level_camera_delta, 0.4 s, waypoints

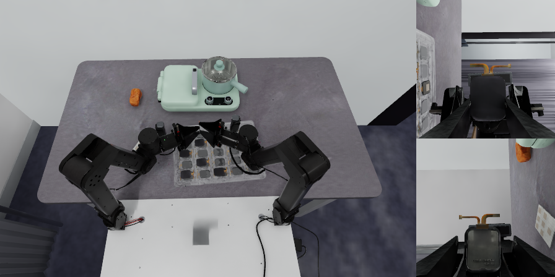R -11 746 449, -91 1 41, 0 100 -2, 55. L -31 743 437, 90 1 44, 1 -100 1, 34. Camera 916, 1 88 48, 100 -2 0

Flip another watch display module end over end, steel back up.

R500497500502501501501 L500500500500500500494
